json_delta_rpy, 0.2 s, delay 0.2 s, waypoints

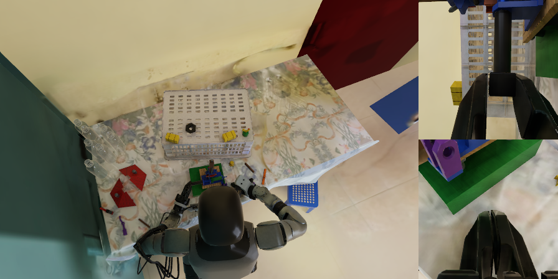R 254 -89 24, 45 66 -60, 82 -57 -2, 0. L 255 112 83, 90 -43 7, 9 1 -100, 20. Camera -43 47 1163, 43 -3 -90, -6 -100 0

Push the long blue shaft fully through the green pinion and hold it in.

{"right": {"position": {"x": -2.8, "y": -13.9, "z": 24.0}, "rotation": {"roll": -6.7, "pitch": -5.8, "yaw": 11.5}}, "left": {"position": {"x": -1.2, "y": -2.5, "z": -1.6}, "rotation": {"roll": -0.3, "pitch": 0.0, "yaw": 0.3}, "grip": 0.00}}
